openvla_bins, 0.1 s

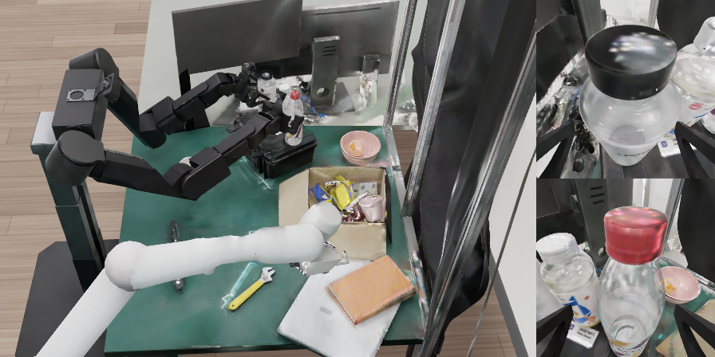R 76 -227 2304, 59 -31 75, 78 45 -43, 99. L -22 -319 2434, 84 9 53, 34 68 -65, 99. Camera 1769, 0 -69 -72

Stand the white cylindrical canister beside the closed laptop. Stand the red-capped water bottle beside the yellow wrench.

127 129 128 128 128 128 252 127 128 127 128 128 128 254
